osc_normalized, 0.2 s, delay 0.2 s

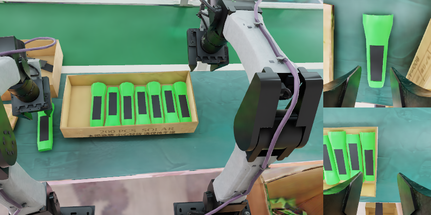R 386 -196 188, 45 2 -89, 3 -100 0, 57. L 298 284 64, 31 7 -95, 19 -98 -1, 47. Camera -124 3 718, 56 -11 -82, -6 -99 9

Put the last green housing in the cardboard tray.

[0.000, 0.000, 0.000, 0.000, 0.000, 0.000, -0.34, 0.014, 0.000, -0.058, -0.011, -0.015, -0.002, -0.25]
